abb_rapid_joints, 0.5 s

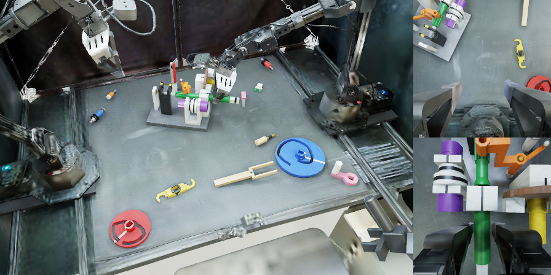R joints -15 7 20 -4 42 13, 119 -54 94, 14 31 -94, 91 -42 -1, 23. L joints 6 -33 8 -2 93 4, 18 239 352, -1 -38 -92, -100 0 1, 50. Camera -712 228 864, 64 -19 -74, -29 -96 0
T_ROB_R: MoveAbsJ [-15.5,6.7,20.4,-4.5,42.4,13.5], vmax, fine, tool0;
T_ROB_R: g_MoveTo 23.4;
T_ROB_L: MoveAbsJ [5.6,-32.7,7.5,-2.2,92.7,3.9], vmax, fine, tool0;
T_ROB_L: g_MoveTo 50.2;

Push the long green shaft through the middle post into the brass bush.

T_ROB_R: MoveAbsJ [-15.5,7.0,19.9,-4.4,42.6,13.2], vmax, fine, tool0;
T_ROB_R: g_MoveTo 34.3;
T_ROB_L: g_MoveTo 49.6;
